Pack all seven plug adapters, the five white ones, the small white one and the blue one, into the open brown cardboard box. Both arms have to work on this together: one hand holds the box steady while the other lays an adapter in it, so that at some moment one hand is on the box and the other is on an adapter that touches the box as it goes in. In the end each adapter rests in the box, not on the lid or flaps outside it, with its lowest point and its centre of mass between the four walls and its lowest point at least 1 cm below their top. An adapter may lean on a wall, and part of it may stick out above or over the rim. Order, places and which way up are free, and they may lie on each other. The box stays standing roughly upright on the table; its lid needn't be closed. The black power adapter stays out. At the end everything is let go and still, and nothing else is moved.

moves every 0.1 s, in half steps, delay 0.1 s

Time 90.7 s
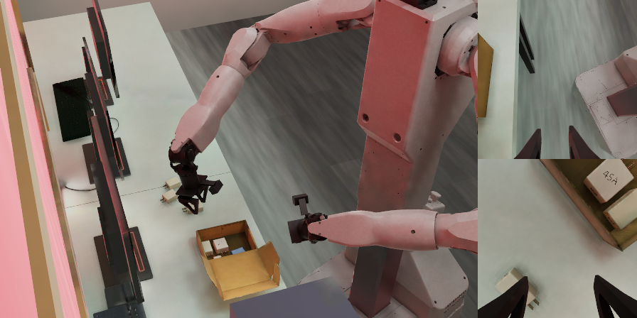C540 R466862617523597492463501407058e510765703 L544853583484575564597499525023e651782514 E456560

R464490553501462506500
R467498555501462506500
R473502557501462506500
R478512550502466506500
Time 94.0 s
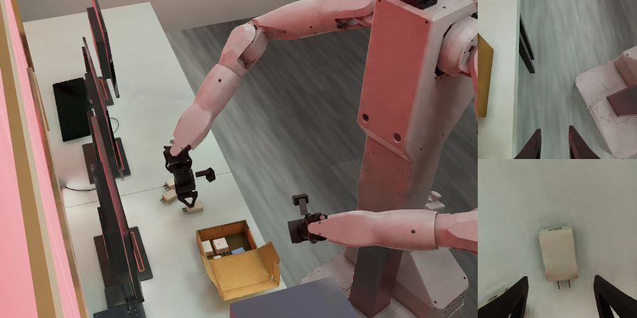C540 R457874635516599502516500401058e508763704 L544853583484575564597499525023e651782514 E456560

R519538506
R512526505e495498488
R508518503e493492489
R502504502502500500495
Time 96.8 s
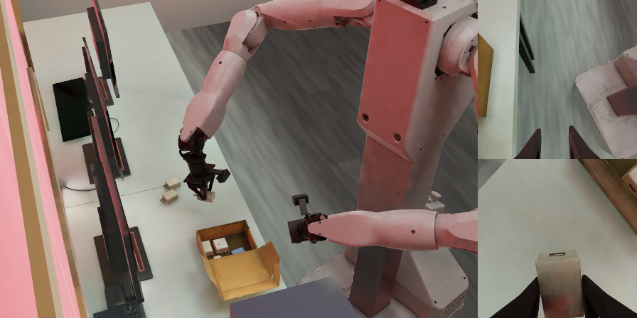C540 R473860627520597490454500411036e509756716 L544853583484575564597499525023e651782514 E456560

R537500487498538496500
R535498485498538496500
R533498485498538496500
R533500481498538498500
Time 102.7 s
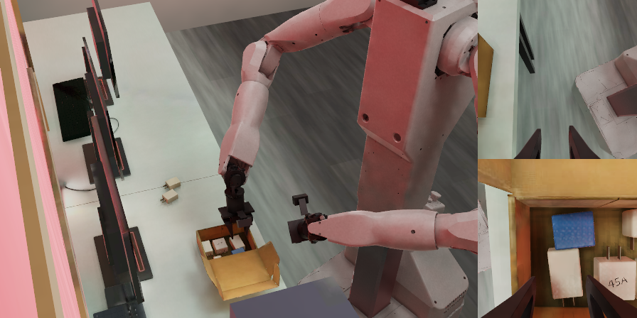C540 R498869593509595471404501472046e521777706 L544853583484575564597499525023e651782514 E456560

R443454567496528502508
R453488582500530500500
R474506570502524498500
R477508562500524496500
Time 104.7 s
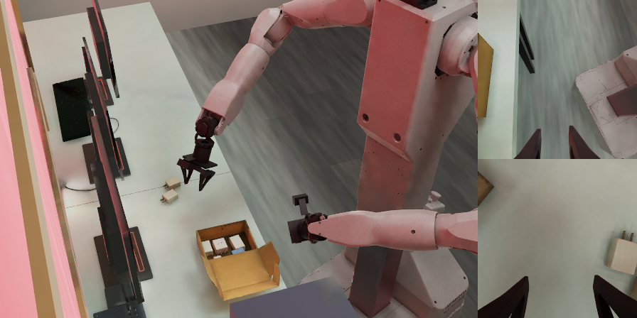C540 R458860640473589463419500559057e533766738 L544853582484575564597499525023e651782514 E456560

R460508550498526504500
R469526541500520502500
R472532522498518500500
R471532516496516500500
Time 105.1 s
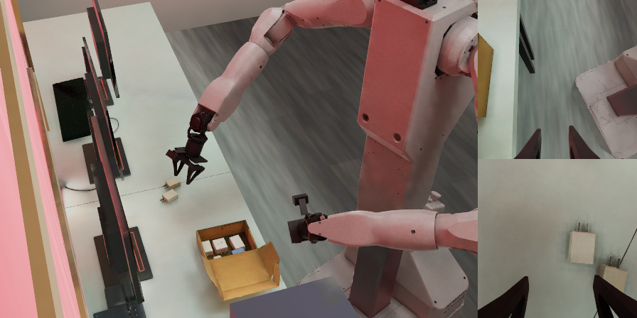C540 R449862650464588467430498571057e535767739 L544853582484575564597499525023e651782514 E456560

R475522512498512500500
R477508508498508502500
R482506500
R484508497500504500500
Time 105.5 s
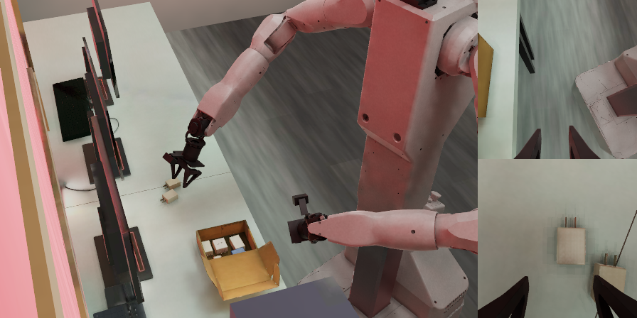C540 R446868652462587469435499576057e536771736 L544853582484575564597499525023e651782514 E456560

R486510495
R489510493
R492510497
R492510497500502500500
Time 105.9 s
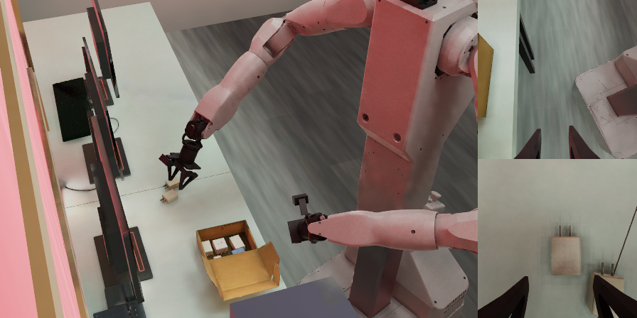C540 R443870652461587469437499577057e536773733 L544853582484575564597499525023e651782514 E456560

R492510497
R494504497
hold
R498496500
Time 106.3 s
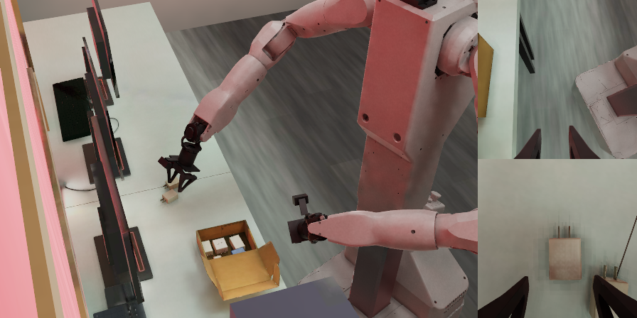C540 R442872651461587470437499578057e536775731 L544853582484575564597499525023e651782514 E456560

R498496502
R498496502
R498496502
hold
R490510499
R478522496
R475530490500500502500
R480530480
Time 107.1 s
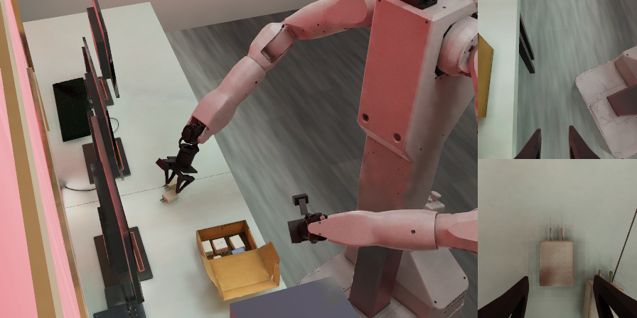C540 R439875652461587471437498578057e535776729 L544853582484575564597499525023e651782514 E456560

R488526481
R489522485
R491514489
R493508491
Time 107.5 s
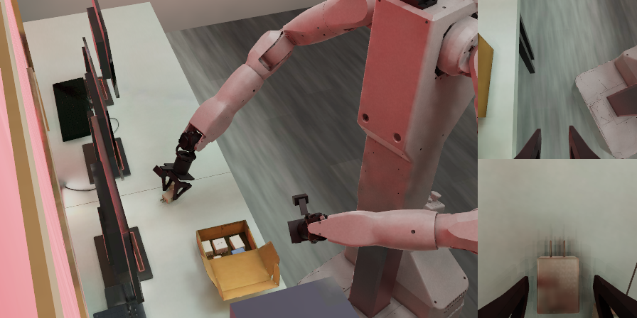C540 R437880650461587470437498578057e534780723 L544853582484575564597499525023e651782514 E456560

R499502492498500498495
R502500496498500498495
R500500500500500500490
R500500500500500500490
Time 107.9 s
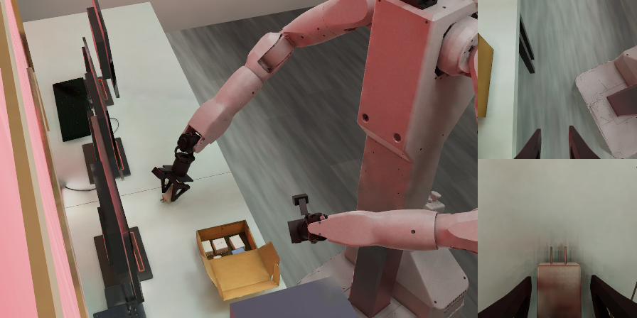C540 R436881649461587470437499578050e534780722 L544853582484575564597499525023e651782514 E456560

R502498498500500500490
R502498498500500500490
R502498498500500500490
R502500500500500500490
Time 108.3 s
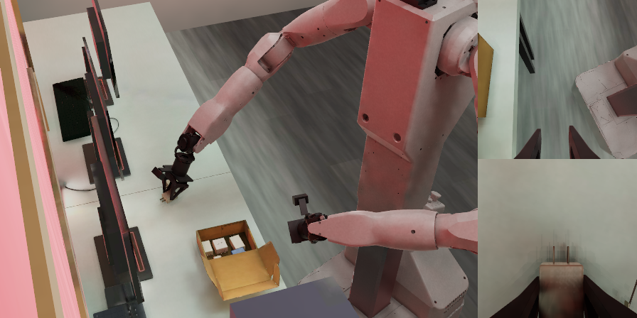C540 R436881649461587470437499578036e533780722 L544853582484575564597499525023e651782514 E456560

R502498500500500500495
R502498498500500500495
R500480498500500500495
R500460498500500500505
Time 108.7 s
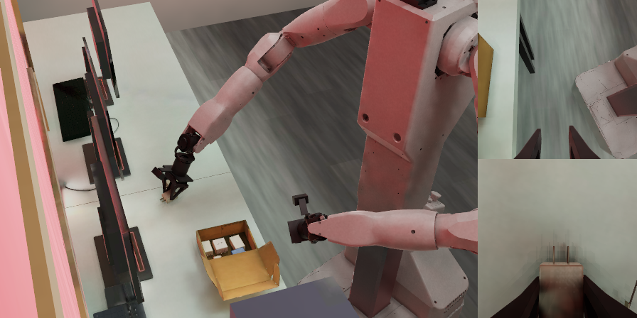C540 R436881649461587470437499578035e533780722 L544853582484575564597499525023e651782514 E456560

R504430496500492500500
R500408504500488502500
R506408496502476504500
R518418476502466504500
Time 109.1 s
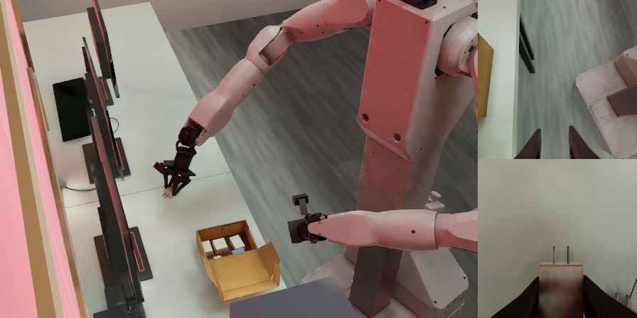C540 R439869644464587466432500573035e532775727 L544853582484575564597499525023e651782514 E456560

R537450459502462502500
R540466446500464500500
R527480460500476500500
R523484460500478502500
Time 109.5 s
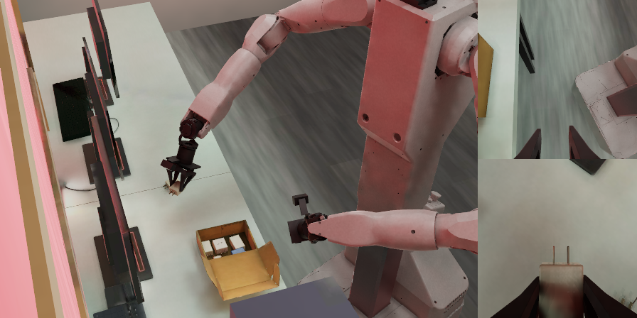C540 R447862637474587459416501554035e528768731 L544853582484575564597499525023e651782514 E456560

R530490453500470502500
R523488460500476502500
R522484456498476502500
R528488449500472504500
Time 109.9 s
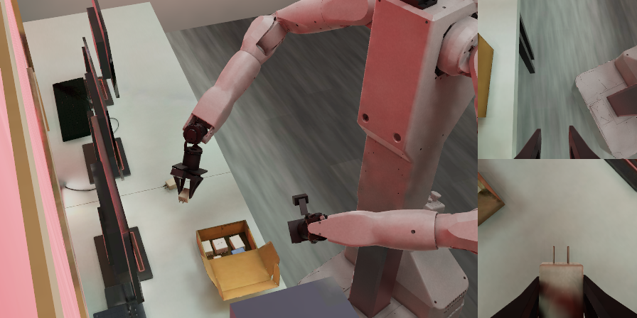C540 R454862629482588455408501539035e526768729 L544853582484575564597499525023e651782514 E456560

R522488456498478502500
R526486452498476502500
R536492447500468500500
R524488456498476502500
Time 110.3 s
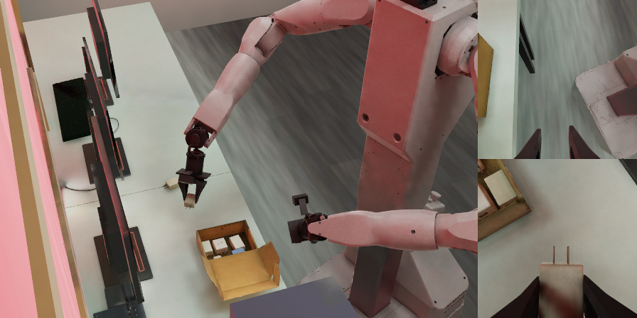C540 R460861621490588453402500521035e524768726 L544853582484575564597499525023e651782514 E456560

R522484448496478502500e494510474
R530490447498470502500e491510471
R529494457500476500500
R528488447498476500500
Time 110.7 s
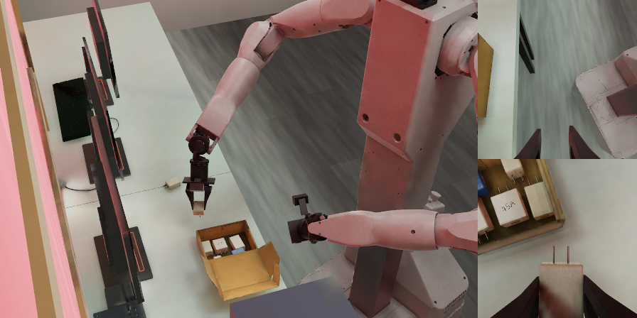C540 R467861612499588452400500502035e522770721 L544853583484575564597499525023e651782514 E456560

R536490447500470500500
R520488456498478502500
R518490452496484502500
R523496462498484502500
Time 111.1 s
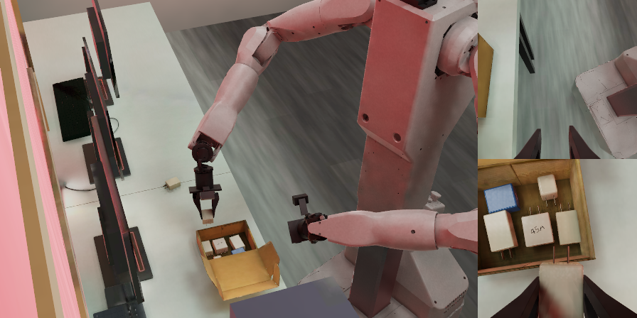C540 R473861603507587452401500485035e520771715 L544853583484575564597499525023e651782514 E456560

R523500466500484500500
R519496466500486500500
R510494475500490502500
R503496484
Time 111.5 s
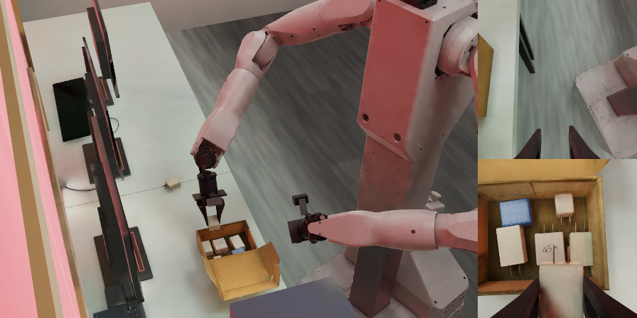C540 R478862597512587453403500475035e519773711 L544853583484575564597499525023e651782514 E456560

R501502490
R505508492
R509508489500498500500
R507506489
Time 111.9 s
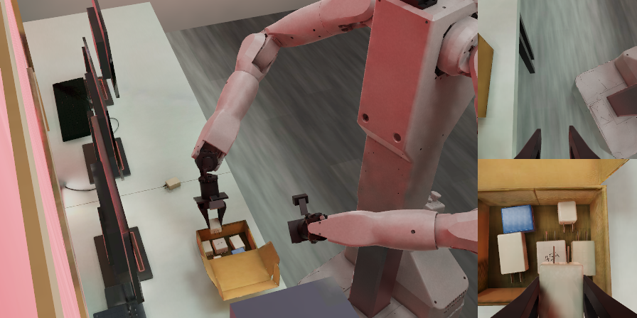C540 R480862594513587453404500474035e519774709 L544853583484575564597499525023e651782514 E456560

R505506490
R501502492
R499498494
R496496498
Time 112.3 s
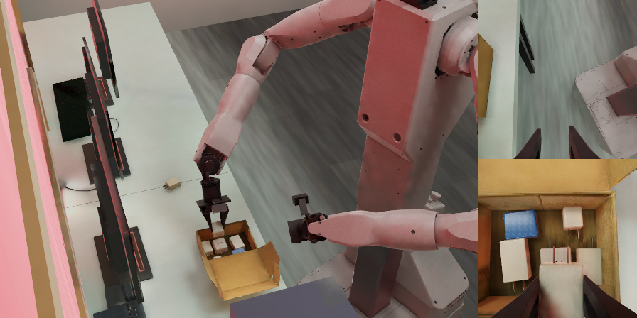C540 R482864593514587453404501473035e520775708 L544853583484575564597499525023e651782514 E456560

R494496501
R494496501
R494496501
R494496502
R496498502
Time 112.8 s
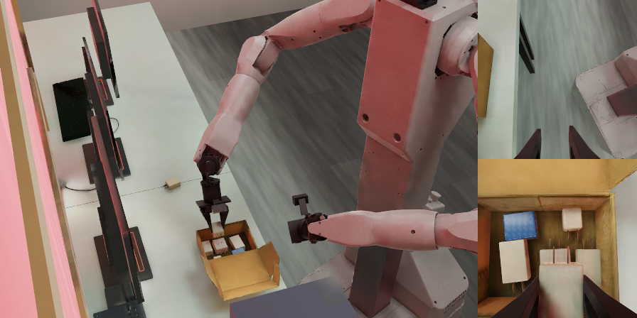C540 R481864592513587453404500473035e520775708 L544853583484575564597499525023e651782514 E456560

R498498502
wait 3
R498512500500496498500
R498528500
R498540500
R508540495
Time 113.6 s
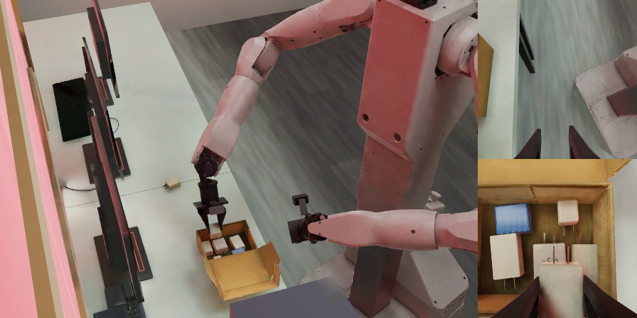C540 R479868593513587453404500472035e520776706 L544853583484575564597499525023e651782514 E456560

R512534495
R508528495
R504520498
R504514500
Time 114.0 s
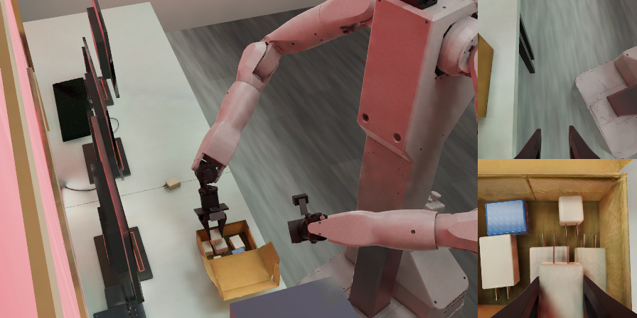C540 R480873592514587453404500472035e521778703 L544853583484575564597499525023e651782514 E456560

R506506499500498500514
R504502498500498500508
R504502500500500498505
R506502499
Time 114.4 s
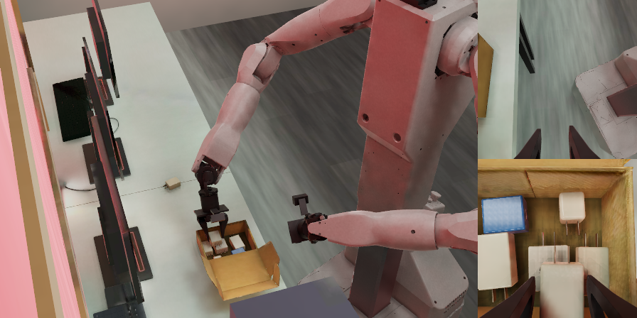C540 R480875593514587453404500471045e521779703 L544853583484575564597499525023e651782514 E456560

R506500499
R506500498
R504490498
R502480498
R500466502
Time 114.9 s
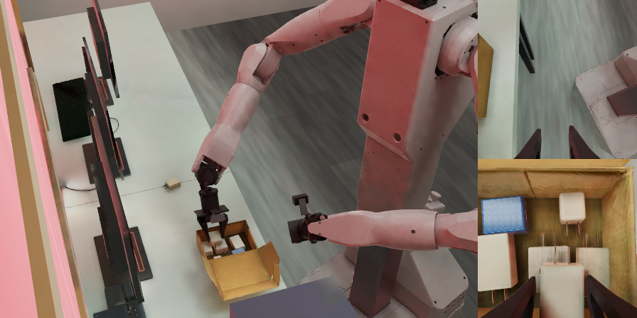C540 R480874592514587453404500471044e521779703 L544853583484575564597499525023e651782514 E456560

R500458504
R488448521500504502512
R479444534500510502512
R471452555502518502507
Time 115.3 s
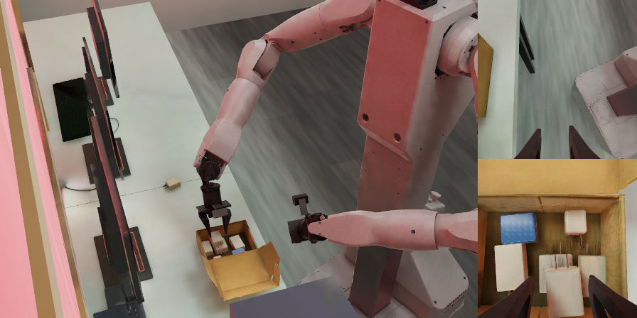C540 R481866591514586452404500472052e520776706 L544853583484575564597499525023e651782514 E456560

R468470575504524500500
R483492560506516499500
R483502562506520499500e518490545
R474496566504528500500e524492548
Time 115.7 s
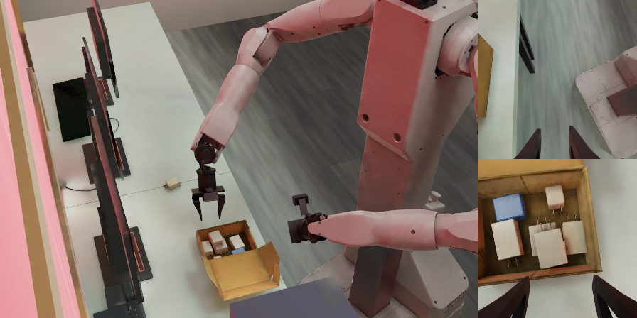C540 R475860602507587452401499485055e521772716 L544853583484575564597499525023e651782514 E456560

R490498551502522498500
R490512567506522497500
R478508572504528498500
R481500560502522500500
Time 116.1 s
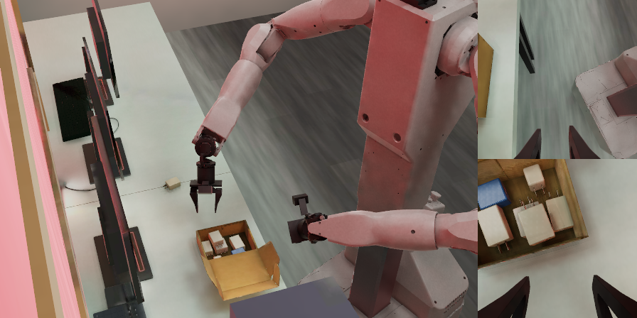C540 R472860610499587451400500502055e524771722 L544853583484575564597499525023e651782514 E456560

R476502566506524499500
R476502568504530498500
R483502558504524498500
R486508567506522497500
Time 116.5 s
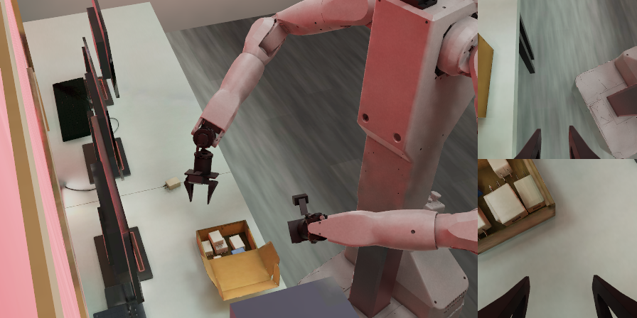C540 R466859621490588453402500521055e528769729 L544853583484575564597499525023e651782514 E456560

R478504570504528500500
R483500558504524500500
R484506566506524497500
R480504566504528498500
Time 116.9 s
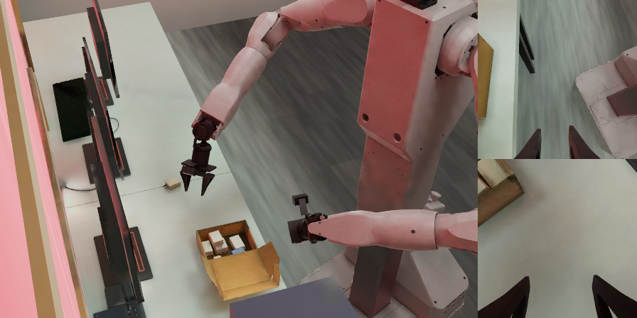C540 R461860632482589457407499538055e531767735 L544853583484575564597499525023e651782514 E456560

R481500556502522498500
R485506563504522498500
R478502568504530498500
R481504562504524498500
